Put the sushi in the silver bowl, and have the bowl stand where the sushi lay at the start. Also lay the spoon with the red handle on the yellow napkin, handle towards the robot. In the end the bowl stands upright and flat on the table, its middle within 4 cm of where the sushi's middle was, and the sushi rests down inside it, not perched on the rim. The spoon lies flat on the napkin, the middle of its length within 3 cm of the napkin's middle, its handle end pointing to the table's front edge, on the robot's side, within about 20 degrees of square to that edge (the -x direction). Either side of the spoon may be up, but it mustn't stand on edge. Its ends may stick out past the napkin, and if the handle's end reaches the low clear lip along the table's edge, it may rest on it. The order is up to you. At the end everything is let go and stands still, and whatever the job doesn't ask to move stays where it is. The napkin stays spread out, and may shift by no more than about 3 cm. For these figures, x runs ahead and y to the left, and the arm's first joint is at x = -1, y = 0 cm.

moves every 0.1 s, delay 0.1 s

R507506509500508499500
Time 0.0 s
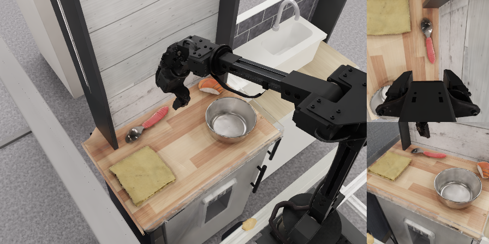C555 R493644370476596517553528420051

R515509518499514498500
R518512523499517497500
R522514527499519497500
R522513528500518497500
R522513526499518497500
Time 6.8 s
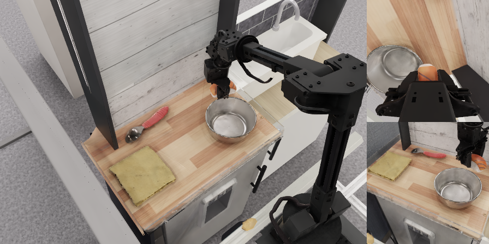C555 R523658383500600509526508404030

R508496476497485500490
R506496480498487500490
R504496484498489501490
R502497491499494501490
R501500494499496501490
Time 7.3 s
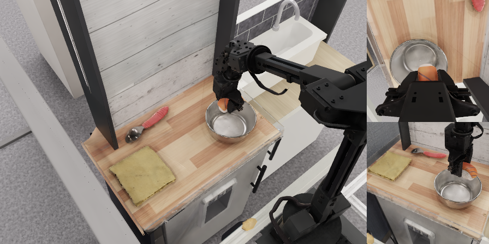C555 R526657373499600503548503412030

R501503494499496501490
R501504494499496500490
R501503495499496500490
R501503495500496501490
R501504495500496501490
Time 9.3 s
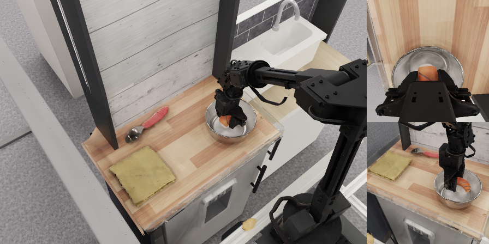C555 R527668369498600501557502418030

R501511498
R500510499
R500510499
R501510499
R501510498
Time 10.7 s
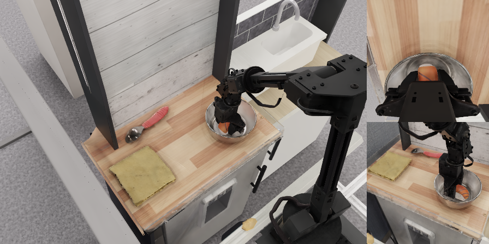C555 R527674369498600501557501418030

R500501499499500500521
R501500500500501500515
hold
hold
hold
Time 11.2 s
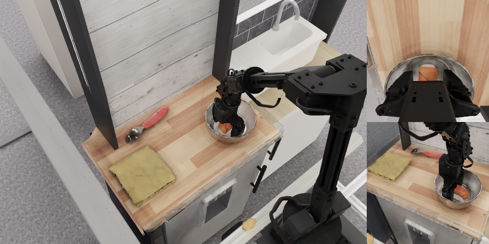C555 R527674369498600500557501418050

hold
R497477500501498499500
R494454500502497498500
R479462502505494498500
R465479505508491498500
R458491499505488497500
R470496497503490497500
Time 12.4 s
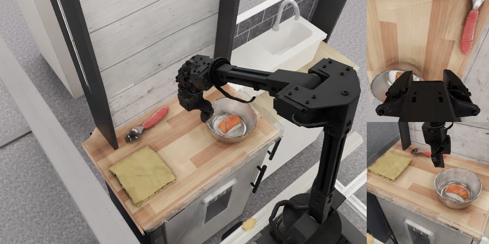C555 R507661371504599512570506429050

R465499498504491496500
R462500497504490496500
R468501495503491497500
R476506495502494498500
R480509496502495498500
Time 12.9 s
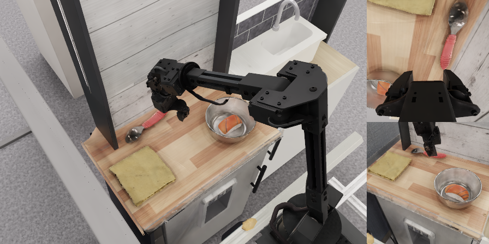C555 R494661372507598518578506437050

R483509496502495498500
R485507495502496498500
R486505495502496499500
R487504495501496499500
R488503496501497499500
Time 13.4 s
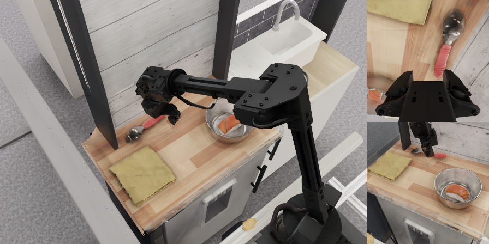C555 R489665372509598519580504440050

R487504496502496499500
R487504496502496499500
R489503495501497500500
R492500496
R494499496
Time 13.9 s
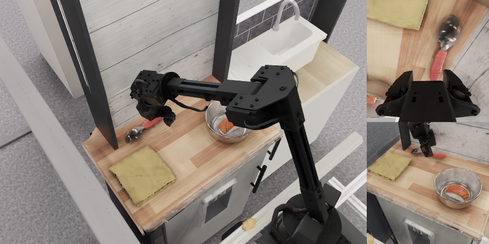C555 R487667372510597520582504442050

R494499495
R494499495
R494499496
R495499497
R497500498
hold
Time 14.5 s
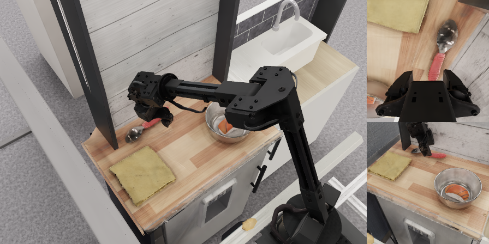C555 R485667371509597521582504443050

hold
hold
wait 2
R500501501507498496500
R499503501514497492500
R497505498515495491500
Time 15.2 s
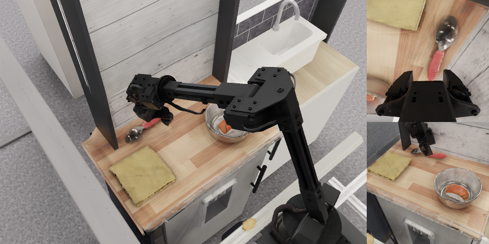C555 R485666373513595529583505444050

R497507497515495490500
R499507498515495490500
R500507498515495490500
R500507497515495490500
R500508497515496489500
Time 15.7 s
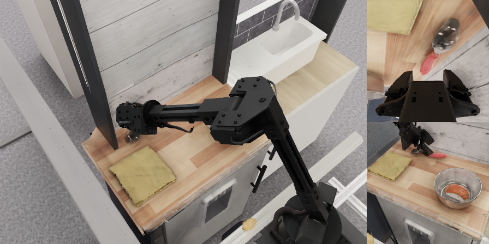C555 R483667374523579557588508453050

R501511497508498493500
R502514497501499497500
R502512500
R502511500
R503511500
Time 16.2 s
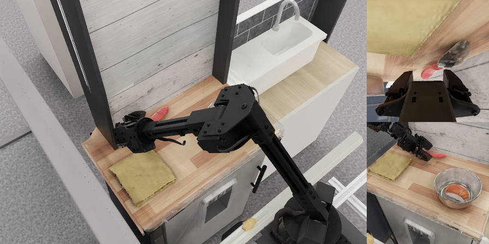C555 R483672373528570566590505456050

R502509500
R502509500
R502506499494503504500
R502506498488507508500
R503504499486509511500
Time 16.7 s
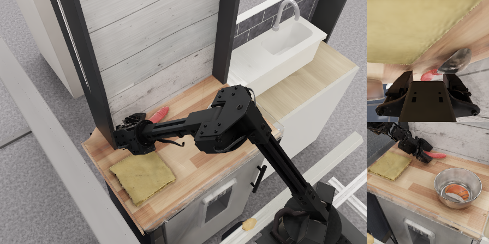C555 R482673372527572564589506456050

R504504500486509511500
R505504501486509510500
R505504502486510510500
R505504501486510510500
R505504502486510510500
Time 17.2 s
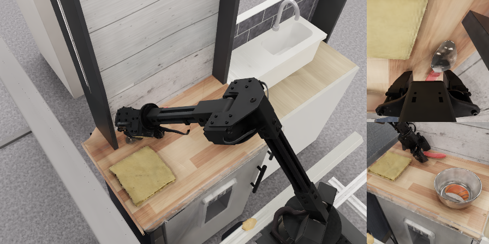C555 R481674370519589542582510443050

R505505502486510510500
R505505501486510510500
R505504502486510511500
R505505501486510510500
R505505502487510510500
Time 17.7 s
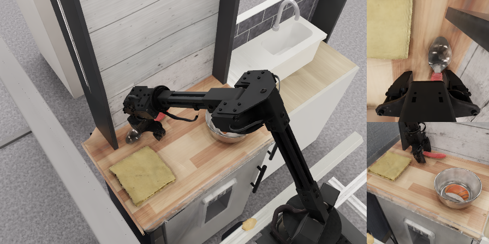C555 R481675369505598517571508430050

R505505502487509510500
R505504503492506505500
R507503505497503501500
R506503504
R507503505
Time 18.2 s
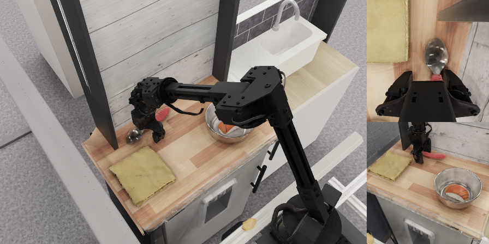C555 R481676367496600504564506424050

R506503504
R506503504
R506503504
R505502503
R504502503
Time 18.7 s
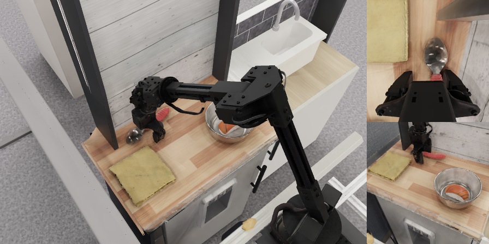C555 R481676368495600503564505423050

R503502502
R503501502
R503502502
R503502502500501499460
R503501501500501499460
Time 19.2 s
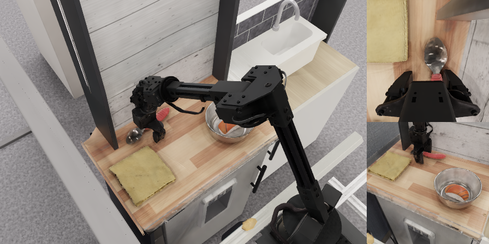C555 R481676368494600502563505422043

R501501500500500500472
R500501499500500500490
R500501499500500500490
R499500499500500500490
R499478499
R500455500500501500490
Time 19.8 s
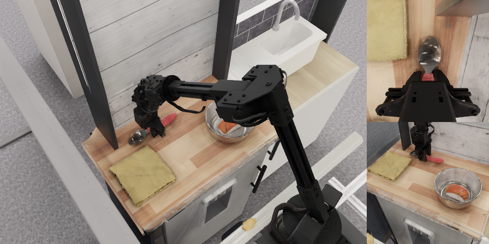C555 R482677368495600501562504422019

R499456500501510501490
R495464501503517503490
R497474496502518502490
R497478492502518501490
R497481487502517501490
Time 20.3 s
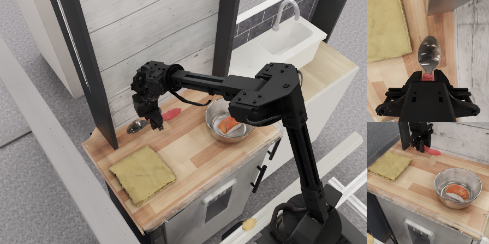C555 R484665367497600501541502409019

R497484483502517501490
R497488481501517501490
R495490478501516502490
R494491476501515501490
R494492476501515501490
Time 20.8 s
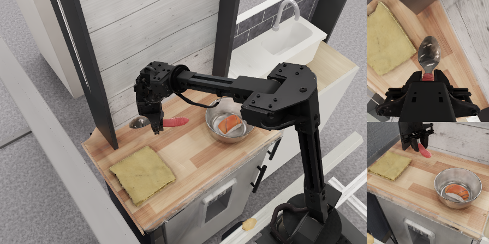C555 R487662362499600501504502400019

R493491477502515502490
R493492477502515502490
R492491477502515502490
R492492477502515501490
R492492477502515501490
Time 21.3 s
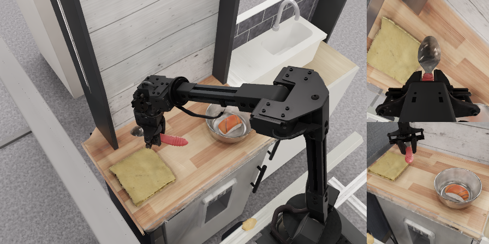C555 R488662353501600502469502405019

R491492477502515502490
R490492478502515502490
R488492478501515502490
R488493477501515502490
R489495477501515502490
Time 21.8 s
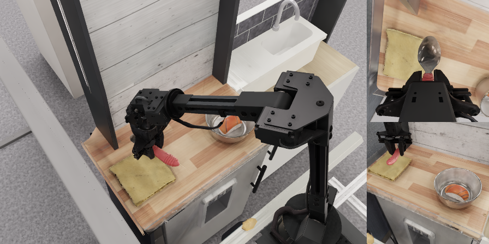C555 R486662345503600503439504421019

R490498478501515502490
R490502480501515501490
R491506485501509501490
R493508490
R495509492501499501490
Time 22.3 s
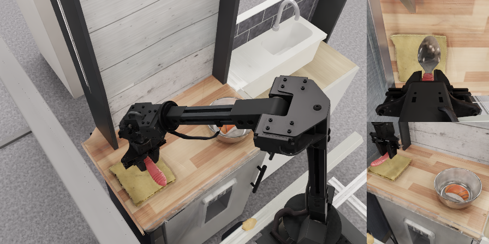C555 R484664338502600503420504440019

R495507493501500501490
R495505493
R495504493500499501490
R495503493
R495503493501500501490
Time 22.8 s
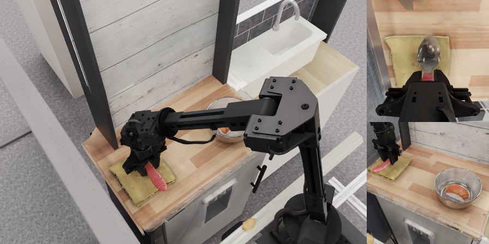C555 R484669338503600503419504442019

R495503492
R495500493
R495497493
R495495494
R494495494
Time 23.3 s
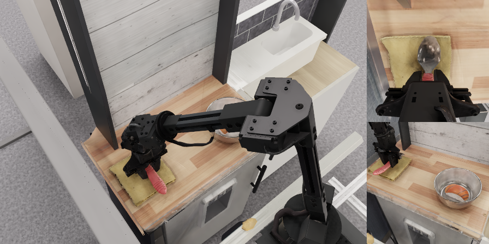C555 R484672337503600503418504443019

R494495494
R494495494
R496497495
R498497498
R499498499
hold
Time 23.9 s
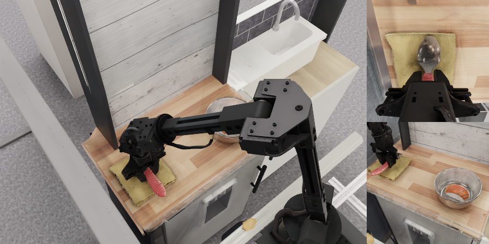C555 R483672336503600503419505442019

hold
R499502500
R499505500
R500505500
R501507500
R500508500
R500508500
R501508500
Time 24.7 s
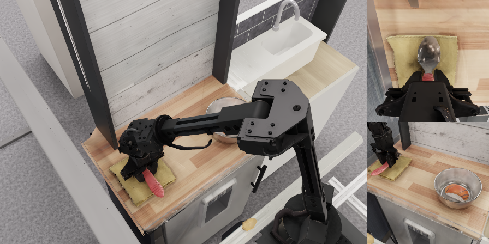C555 R482673336502600504419503442019

R501509500
R502508500
R502508499
R502510500
R500500500
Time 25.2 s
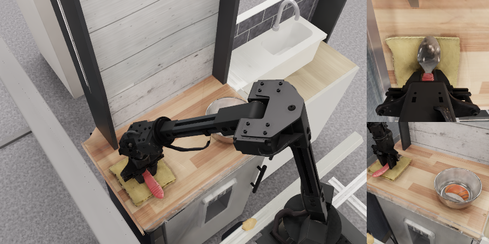C555 R482674336501600504419503442019

R500500500500500500490
R500502500
R501503500
R501502500500500500517
R501502500500500500517
R501502500500500499511
